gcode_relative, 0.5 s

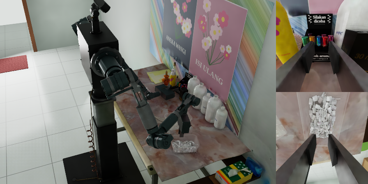R 446 -348 124, -1 -1 -100, -27 -96 1, 22. L 691 181 75, 98 19 -5, 19 -98 -1, 26. Base. Camera -257 -1432 1303, 30 77 -56, 93 -36 0

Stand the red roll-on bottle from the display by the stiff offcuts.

T1 G91 G1 X1.0 Y0.6 Z-7.5 A0.0 B0.0 C0.0 S22.3
T2 G91 G1 X39.5 Y-2.3 Z-4.1 A0.3 B-0.1 C1.9 S25.9
